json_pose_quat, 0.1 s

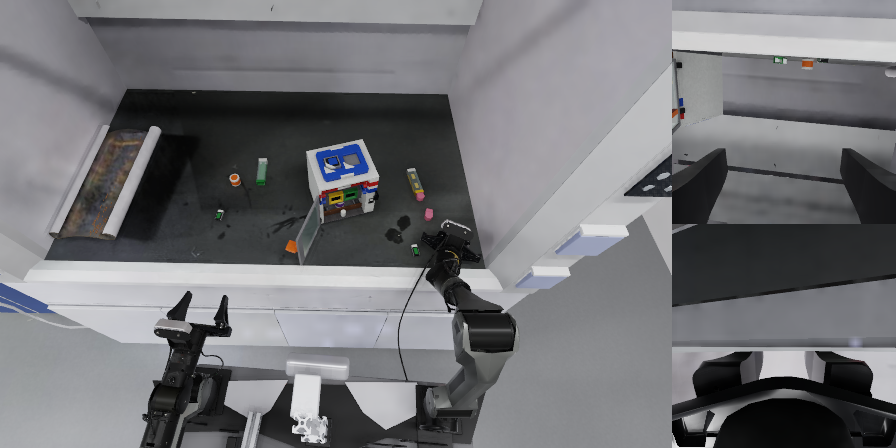R 443 -356 19, 83 -33 -46, 37 93 0, 37. L 187 282 90, 99 -8 -7, 7 100 -7, 86. Camera -86 -37 940, 51 2 -86, 6 -100 1
{"right": {"position": [0.443, -0.356, 0.019], "rotation": [0.512, 0.162, 0.838, -0.099], "gripper": 0.037}, "left": {"position": [0.187, 0.282, 0.090], "rotation": [0.678, 0.004, 0.733, -0.049], "gripper": 0.086}}

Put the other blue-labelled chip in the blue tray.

{"right": {"position": [0.448, -0.350, 0.037], "rotation": [0.518, 0.157, 0.836, -0.086], "gripper": 0.000}}
